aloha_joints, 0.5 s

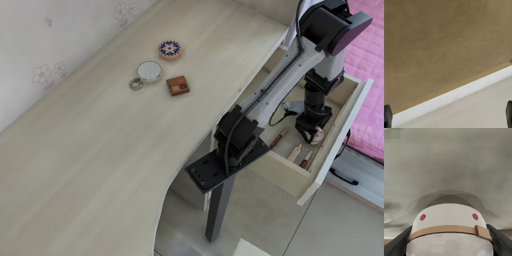R joints -84 141 66 -15 21 -96, -27 -659 62, -36 -3 -93, 19 -98 -4, 59. L joints -23 53 66 -48 -20 -12, 278 250 545, 85 0 -53, -1 -100 -1, 98. Camera -240 -36 946, 44 -30 -85, -56 -83 0
[-0.408, 0.928, 1.160, -0.831, -0.344, -0.212, 1.00, -1.474, 2.464, 1.153, -0.263, 0.364, -1.674, 0.60]

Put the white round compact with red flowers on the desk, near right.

[-0.408, 0.928, 1.160, -0.831, -0.344, -0.212, 1.00, -1.329, 2.022, 1.149, -0.764, 0.358, -1.412, 0.18]
